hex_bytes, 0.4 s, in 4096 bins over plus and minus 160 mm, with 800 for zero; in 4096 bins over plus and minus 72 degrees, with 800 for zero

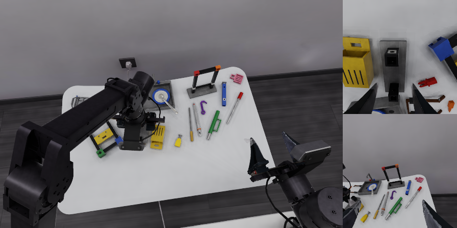R 235 514 138, -26 18 95, 95 19 23, 88. L -107 694 233, 0 100 0, -100 0 8, 47. Camera 743, 0 93 37, 100 0 0

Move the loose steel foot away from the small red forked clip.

80080080080080080000080B7DF8E880080080078B
